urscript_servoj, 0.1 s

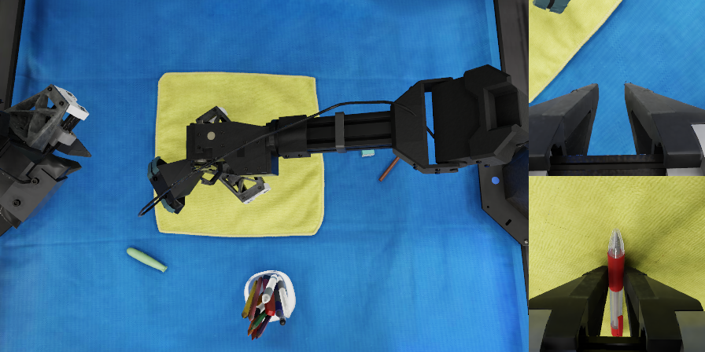R joints -1 48 -29 -9 86 -29, 39 21 15, 14 -26 -96, 87 50 -1, 8. L joints 0 -42 52 0 58 45, 0 251 168, 0 -37 -93, -70 66 -27, 17. Camera -162 4 791, 22 -1 -98, 1 -100 2
servoj([-0.0175, 0.8302, -0.5106, -0.1518, 1.5073, -0.5089]) # right
rq_move(224) # right
servoj([-0.0071, -0.7252, 0.9013, 0.0018, 1.0086, 0.7881]) # left
rq_move(190) # left

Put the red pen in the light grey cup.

servoj([-0.0149, 0.7669, -0.5453, -0.1196, 1.5957, -0.5412]) # right
rq_move(255) # right
rq_move(189) # left
